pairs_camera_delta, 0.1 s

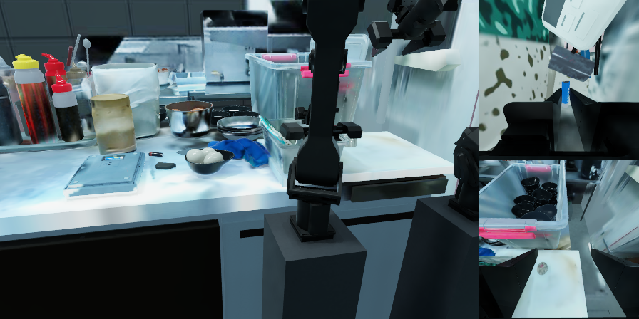R 404 -288 840, -12 31 94, 98 -9 15, 86. L 192 0 773, -2 93 36, 99 -4 16, 9. Camera 335, -1 -93 -38

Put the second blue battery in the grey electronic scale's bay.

R: position x=+0 y=+0 z=+0 rotation rx=+0.1 ry=+0.0 rz=+0.0 | L: position x=+0 y=-17 z=-6 rotation rx=-0.1 ry=+0.0 rz=+0.0 grip=-6
